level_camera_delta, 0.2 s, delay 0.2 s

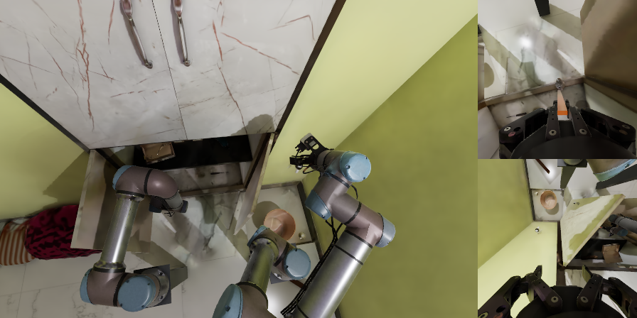R 319 786 358, -8 87 48, -98 0 -18, 87. L -356 1632 440, 0 98 18, -100 -1 7, 20. Camera 1399, 8 92 39, 100 -9 0

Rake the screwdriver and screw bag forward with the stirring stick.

R500500500500500500501 L505501498500499501480
